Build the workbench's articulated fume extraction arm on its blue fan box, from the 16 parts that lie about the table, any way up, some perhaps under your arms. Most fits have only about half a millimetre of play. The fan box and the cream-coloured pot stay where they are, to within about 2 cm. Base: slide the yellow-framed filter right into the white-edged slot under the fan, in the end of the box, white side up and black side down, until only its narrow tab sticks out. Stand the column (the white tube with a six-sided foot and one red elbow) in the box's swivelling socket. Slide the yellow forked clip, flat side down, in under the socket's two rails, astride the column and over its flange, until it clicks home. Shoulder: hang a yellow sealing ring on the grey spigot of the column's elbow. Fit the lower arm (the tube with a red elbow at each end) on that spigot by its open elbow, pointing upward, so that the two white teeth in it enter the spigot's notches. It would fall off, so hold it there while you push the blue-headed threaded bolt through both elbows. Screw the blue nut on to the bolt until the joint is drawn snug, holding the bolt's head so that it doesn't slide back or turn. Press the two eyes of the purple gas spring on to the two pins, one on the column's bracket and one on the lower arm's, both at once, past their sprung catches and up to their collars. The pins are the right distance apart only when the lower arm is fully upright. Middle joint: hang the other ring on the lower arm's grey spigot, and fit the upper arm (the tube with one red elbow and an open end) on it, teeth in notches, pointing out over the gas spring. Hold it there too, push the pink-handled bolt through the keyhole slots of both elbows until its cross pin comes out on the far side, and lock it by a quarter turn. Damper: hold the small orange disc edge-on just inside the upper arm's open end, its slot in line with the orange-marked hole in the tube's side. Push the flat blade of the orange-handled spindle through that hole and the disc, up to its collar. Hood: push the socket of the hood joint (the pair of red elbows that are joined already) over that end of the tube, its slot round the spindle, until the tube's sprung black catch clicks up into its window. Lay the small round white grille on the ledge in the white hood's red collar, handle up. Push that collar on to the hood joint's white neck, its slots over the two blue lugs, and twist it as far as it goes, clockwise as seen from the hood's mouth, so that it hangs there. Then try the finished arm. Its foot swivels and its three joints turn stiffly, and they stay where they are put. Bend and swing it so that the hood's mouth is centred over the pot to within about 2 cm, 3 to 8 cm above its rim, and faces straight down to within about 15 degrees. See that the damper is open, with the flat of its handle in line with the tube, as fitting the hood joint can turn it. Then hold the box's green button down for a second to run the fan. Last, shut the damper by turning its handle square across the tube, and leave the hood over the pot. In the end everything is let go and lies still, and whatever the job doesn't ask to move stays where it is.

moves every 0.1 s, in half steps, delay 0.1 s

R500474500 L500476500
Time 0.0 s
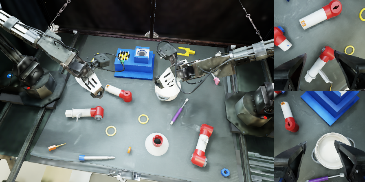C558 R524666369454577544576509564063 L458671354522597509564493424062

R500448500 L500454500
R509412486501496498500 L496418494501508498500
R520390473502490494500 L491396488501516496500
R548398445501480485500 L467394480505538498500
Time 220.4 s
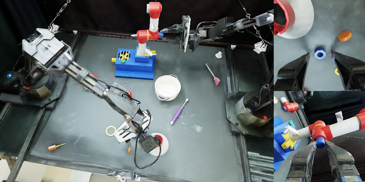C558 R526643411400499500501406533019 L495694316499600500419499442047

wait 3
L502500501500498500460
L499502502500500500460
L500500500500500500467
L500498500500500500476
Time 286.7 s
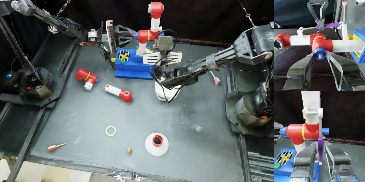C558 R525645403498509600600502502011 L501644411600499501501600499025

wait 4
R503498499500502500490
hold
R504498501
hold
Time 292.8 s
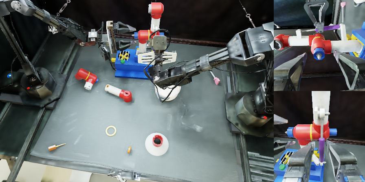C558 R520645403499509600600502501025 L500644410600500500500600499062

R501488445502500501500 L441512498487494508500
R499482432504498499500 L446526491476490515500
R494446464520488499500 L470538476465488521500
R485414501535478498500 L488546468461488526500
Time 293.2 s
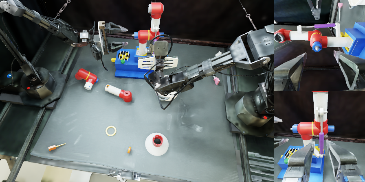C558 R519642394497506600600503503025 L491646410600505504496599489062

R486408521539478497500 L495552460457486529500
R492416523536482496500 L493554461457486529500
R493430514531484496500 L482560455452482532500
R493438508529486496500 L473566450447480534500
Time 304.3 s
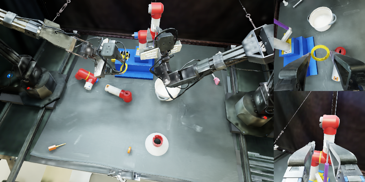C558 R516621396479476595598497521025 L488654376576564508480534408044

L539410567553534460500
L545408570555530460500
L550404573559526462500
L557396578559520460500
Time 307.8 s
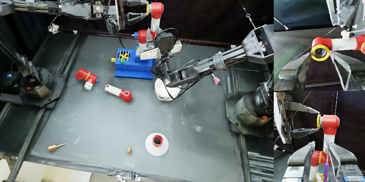C558 R516621396479476595598497521025 L513612411600502502498600503044

L503500499525502501500
L503502499549500501500
L503500499536500500500
L503500499513500500500
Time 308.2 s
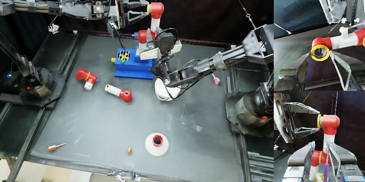C558 R516621396479476595598497521025 L513611410600502502498598521044

L504502499478500501500
L503500499453500500500
L503500499439500499500
L503500499436500500500
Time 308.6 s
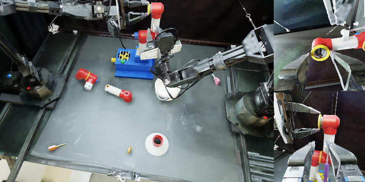C558 R516621396479476595598497521025 L513612410600502501498600505044

L503500499460500500500
L504498499485500501500
L504502499521500501500
L504502501549500501500
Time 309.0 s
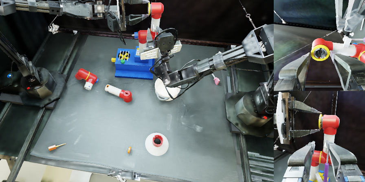C558 R516621396479476595598497521025 L514612410600502501498599485044

L502500501538500501500
L500500500513500500500
hold
hold
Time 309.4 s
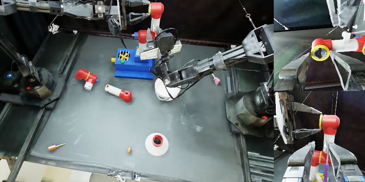C558 R516621396479476595598497521025 L514612410600502501498600503044

hold
L503500499
hold
L504498501
L506500500
L506498500
L506500500
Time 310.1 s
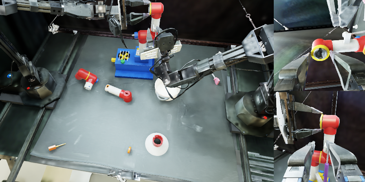C558 R516621396479476595598497521025 L515612410600502501498600503044

L504498501
hold
hold
hold
R523498506496506494500 L502500501500500500514
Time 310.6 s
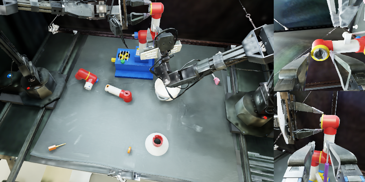C558 R516621396479476595598497521025 L515612410600502501498600503044

R545496512493512489500 L502498501500500500512
R573496516488520485500 L501500498500500500507
R591498518485524484500
R608508520480528478500 L483502500
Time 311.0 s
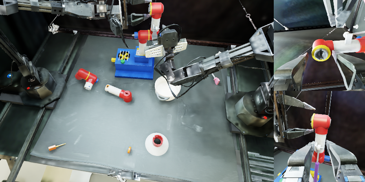C558 R526621399487483598599489511025 L516611410600502501498600503055

R616514521477532475500 L468502501
R620532527470534470500 L439502503499498502500
R623548532465534468500 L421502506497494501500
R621562531458534468500 L425516513485478512500
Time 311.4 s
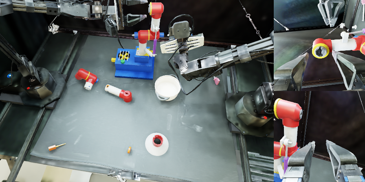C558 R544624402503498600597475497025 L510611410600502501498600503055

R619572528457534467500 L435530521471462521500
R616576521453532470500 L435552510461456531500
R614580514449530471500 L429570497457458536500
R610584502446528474500 L415582488454460539500
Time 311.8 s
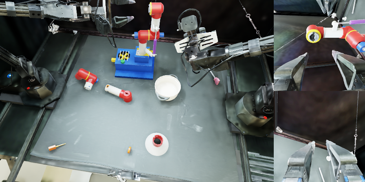C558 R567637407527525593586451488025 L497617412595520523485597482055

R609588493442528477500 L407592486453460541500
R606590479437526481500 L404598478455462543500
R602592471435524485500 L406606472458466544500
R593590459432522494500 L410610465461470548500
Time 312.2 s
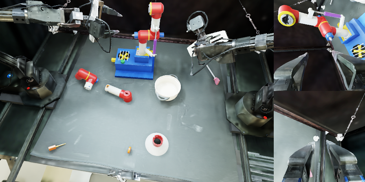C558 R586652405546552572577436497025 L481632409580549534471582451055

R585592448430520500500 L412610462463472548500
R569588440430518511500 L412608455465474549500
R558584434432518518500 L410606455467472550500
R540578431435516527500 L409602452470472553500
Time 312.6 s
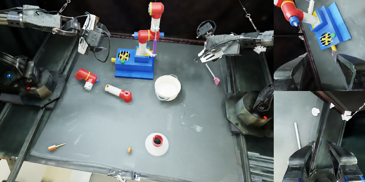C558 R598664397550576543579440514025 L468647402560573532462561431055

R524572428438516535500 L406600453473470558500
R504562436448514545500 L402590454476470559500
R489554443456514552500 L399580455483470560500
R479538458469512550500 L409560463488474551500
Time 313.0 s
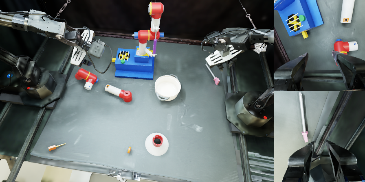C558 R602676386532594509591467526025 L453662393527593526462535414055

R476528472477512545500 L419546471494478545500
R478518484487510536500 L431532479497482537500
R480514491492510529500 L437526481498484533500
R488510493496506516500 L457518491501490522500
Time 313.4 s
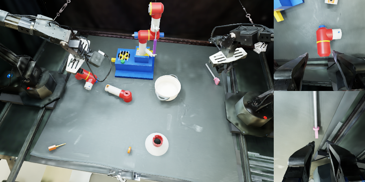C558 R598679382507600497597494523025 L440669387501597522468521408055

R494508494497504508500 L475512499502498513500
R496506494 L486510503502500507500
R496508494 L487508506502502507500
R498508495 L489508507502502505500
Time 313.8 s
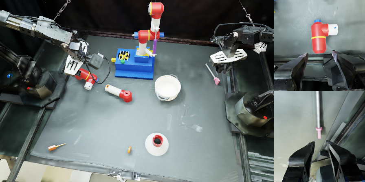C558 R597679382502600496598499522025 L438670386495598522470519407055

R497506497 L489508507
R499506496 L492506505
R499504496 L494504504
R499504497 L497502501
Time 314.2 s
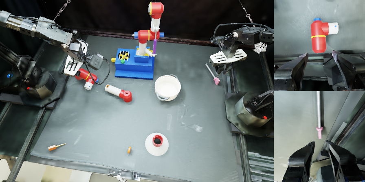C558 R597680382502600496598499521025 L436670386494597522469519407055

hold
hold
hold
hold
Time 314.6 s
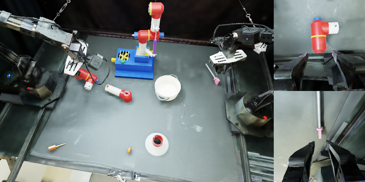C558 R597680382502600495598499521025 L436671386494597523469520407055

L498520506500498500506
L495536509500498500506
L497536509
L497532509
L497528509
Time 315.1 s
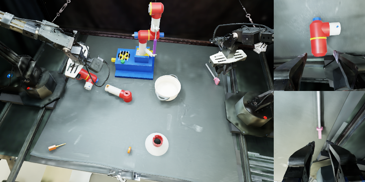C558 R597680382502600495598499521025 L435676387493597523468519407061

L499524508
L498516506
L499514504
L499512504
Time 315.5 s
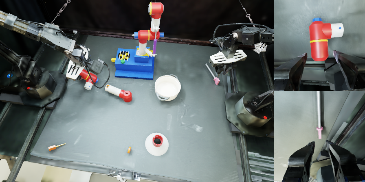C558 R597680381502600495598499521025 L435680388493597523468519407061

L501514504
L501512504
L499510504
L499510504
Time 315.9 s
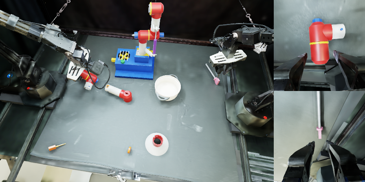C558 R597680381502600495598499521025 L435682389493597523468519407061

L499510502
L499508502
L499504502
hold
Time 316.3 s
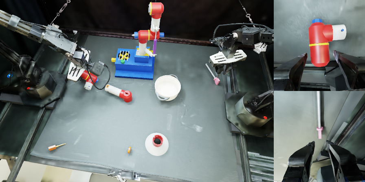C558 R597680381502600495598499521025 L435683389493597523468519407061

hold
hold
hold
hold
hold
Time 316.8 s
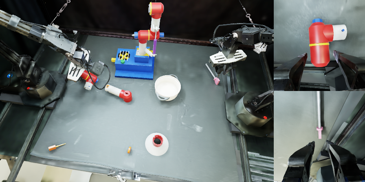C558 R597680381502600495598499521025 L435683389493597523469520407061

hold
hold
L499500502500500500460
L500500500499500502460
L502498501500500500460
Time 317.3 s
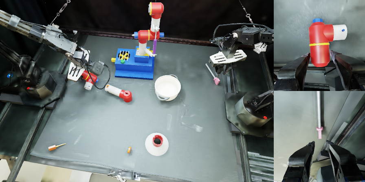C558 R597680381502600495598499521025 L435683389493597523469520407044

L502498501500502500460
L502500501500502500460
L500500500500500500460
hold
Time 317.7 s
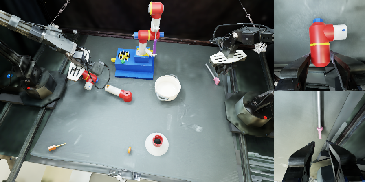C558 R597680381502600495598499521025 L435683389493597523469520407042

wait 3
L501482498
L500464500
L514434497499504497490
L527416495499508497490
L556408486497524497490
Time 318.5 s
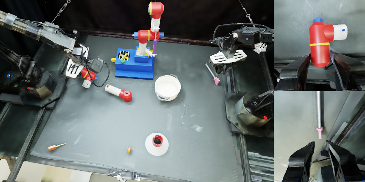C558 R597680381502600495598499521025 L435675389491597523467519408042

L579408476497538497490
L605426462495552496490
L615448452495560496490
L620468444495562496490
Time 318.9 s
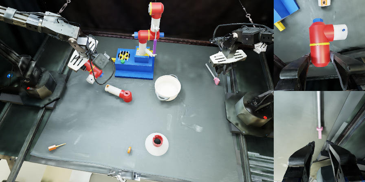C558 R597680381502600495598499521025 L451663385497598522441516421042

L622480438495562496490
L621488431496562494490
L620494427496562494490
L615500418496562494490
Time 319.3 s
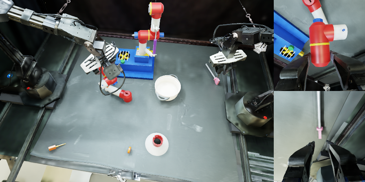C558 R597680381502600495598499521025 L468662376504598520418514445042

L612504415498562493490
L605506410498560493490
L600506406498560493490
L594508406497558490490
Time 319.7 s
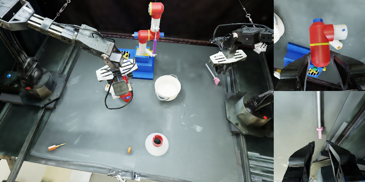C558 R597680381502600495598499521025 L487665363511598516403514481042

L588510404497556490490
L582512398499556491490
L578512396499556491490
L555524418499542491490
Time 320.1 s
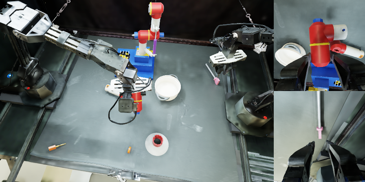C558 R597680381502600495598499521025 L501671348517598512402515516042

L538536442497526490490
L522532468496512492490
L513524481496504494490
L507506488498502495490
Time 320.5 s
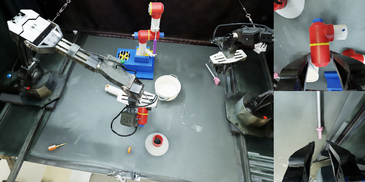C558 R597680381502600495598499521025 L507679340521598508406517531042

L503494492
L503486492
L501486492
L501486492
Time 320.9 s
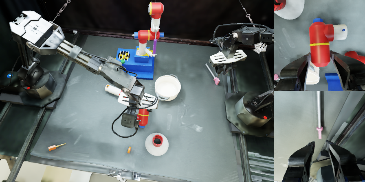C558 R597680381502600495598499521025 L508681340521597509407517531042

L501486492
L500486494
L500486494
L501488496
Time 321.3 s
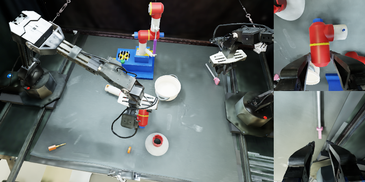C558 R597680381502600495598499521025 L507681339522597508407518532042

L503492499
L500496500
hold
hold
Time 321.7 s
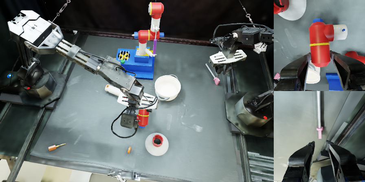C558 R597680381502600495598499521025 L508680339522597508407519531042

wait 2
L500504500
L500510500
L500514500
L499518502
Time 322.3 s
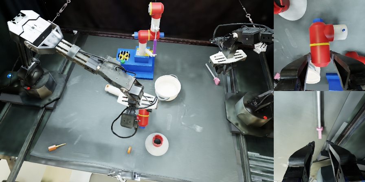C558 R597680381502600495598499521025 L508680338523597507407520531042

L499518504500502500490
L501516504
L501518503
L501516503
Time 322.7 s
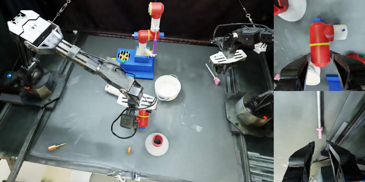C558 R597680381502600495598499521025 L508681338524597507407521531042

L499518502
L498518506
L498516506
L498516506
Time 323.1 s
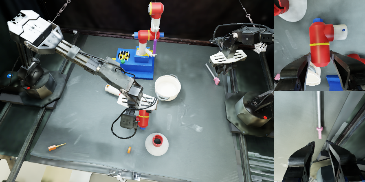C558 R597680381502600495598499521025 L508682338524597506408521532042

L499514504
L499514504
L499514504
L499510502
L499506502
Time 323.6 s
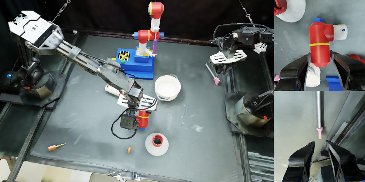C558 R597680381502600495598499521025 L508683338524597507407520532042

L499504502
hold
hold
R501518498
R501534496501498503500
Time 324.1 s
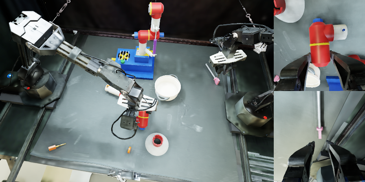C558 R597681381502600495598499521025 L508683338523597507407520532042

R501530496
R501530498
R503530497
R503524497
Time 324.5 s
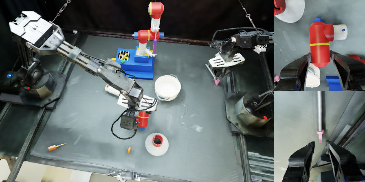C558 R597686381501600496598500522025 L508683338523597507407520532042

R501520496
R501520498
R503520499
R501514498
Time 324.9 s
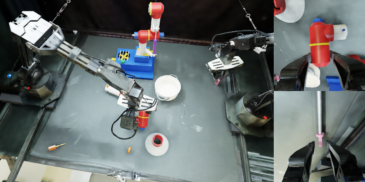C558 R597690381501600496598500522025 L508683338523597507407520532042

R501514498
R501516496
R501514498
R501512498
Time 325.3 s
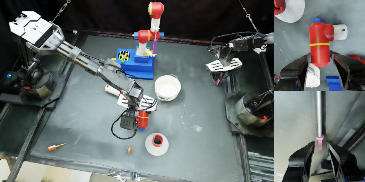C558 R597692381501600496598500522025 L508683338523597507407520532042

R501508498
R501504498
hold
hold
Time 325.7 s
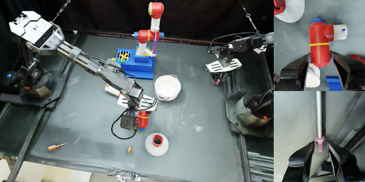C558 R597693381501600496598500522025 L508683338523597507407520532042

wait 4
R500500500500500500474
R500500500500498500474
R500500500500500500488
R500500500500500500494
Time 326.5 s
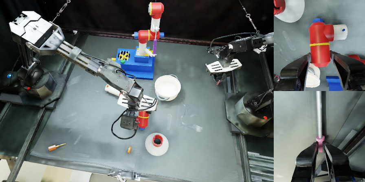C558 R597693380501600496598500522007 L508684338523597507407520532042

R500500500500500500494
R500500500500500500494
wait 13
R500486500 L500500500500500500517
R500472500 L500498500500500500517
R499446504502494501494 L500500500500500500513
R497428509502490501494
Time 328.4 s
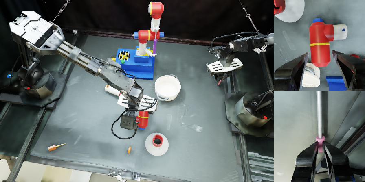C558 R598690379501600494597500523007 L508684339523597507407520532057

R499444515504466501494 L496484499
R500468517504444501494 L492470499
R499484519504434501494 L489452496
R497488520504432499494 L492436493
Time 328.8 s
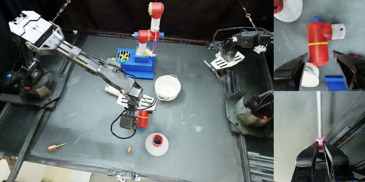C558 R598684380502600495589501546007 L506683339522597508407518532057

R497488520504430499494 L488434504494488498500
R497490520504430499494 L484436514490476498500
R497490520502432501494 L479446529487462500500
R497490520502432501494 L476456542487452500500
